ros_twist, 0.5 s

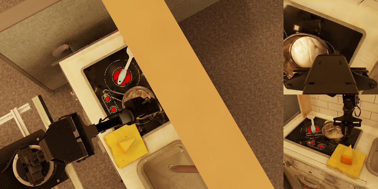R 356 -15 28, -1 0 -100, 37 -93 0, 12. Camera 273 -112 1296, 7 12 -99, 89 -46 0

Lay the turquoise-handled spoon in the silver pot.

twist: {linear: {x: 0.001, y: -0.001, z: 0.020}, angular: {x: 0.00, y: -0.01, z: 0.00}}
gripper: {position: 0.030}
